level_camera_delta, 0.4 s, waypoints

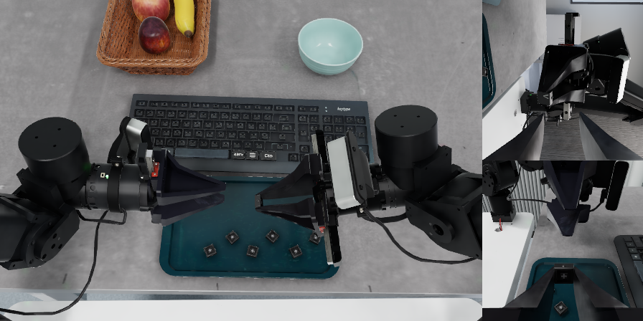R 32 489 209, -96 29 -2, -2 0 100, 15. L -32 465 212, 100 8 -2, 8 -100 1, 26. Camera 623, 0 87 48, 100 0 0

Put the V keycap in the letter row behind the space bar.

R500481500499502524493 L508499501501498494501
